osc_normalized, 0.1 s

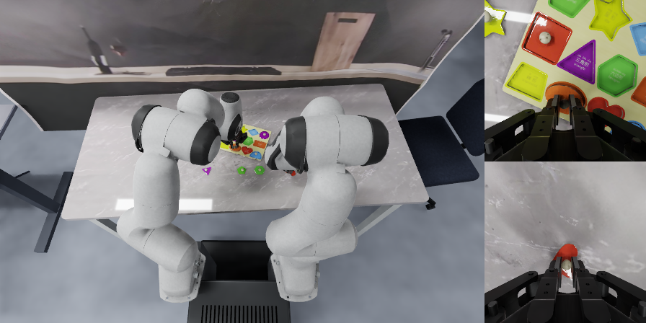R 380 -243 26, 0 0 -100, -77 63 0, 12. L 512 17 31, 0 0 -100, 13 -99 0, 12. Camera -198 -43 1121, 49 2 -87, -1 -100 -2

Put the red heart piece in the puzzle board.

[0.000, 0.000, 0.000, 0.000, 0.000, 0.000, 1.00, 0.000, 0.001, -0.014, 0.000, 0.000, 0.000, 1.00]
